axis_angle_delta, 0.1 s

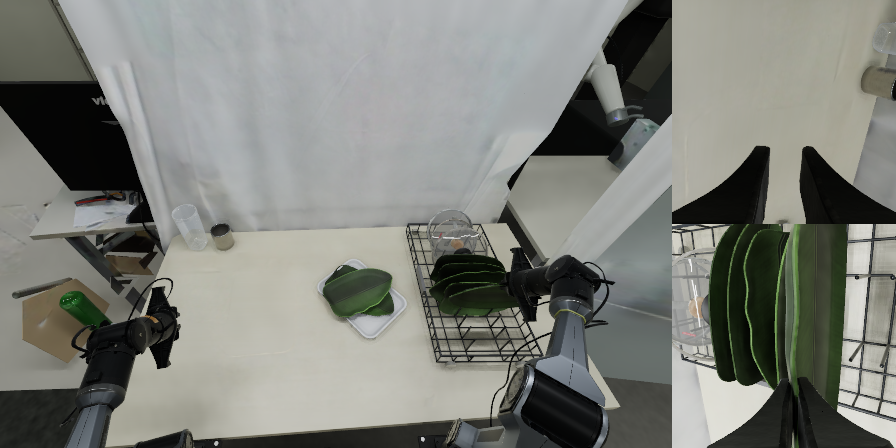R 316 -457 271, 49 -3 -87, -87 -2 -49, 3. L 243 346 237, 57 11 -82, 80 14 58, 19. Camera -98 -7 913, 70 -3 -72, -2 -100 3

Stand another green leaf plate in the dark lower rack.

right position: 0.7 -0.3 -0.6; rotation: 0.19 -0.85 -0.49 1.0; gripper: 0.0
left position: 0.0 0.0 0.0; gripper: 1.9
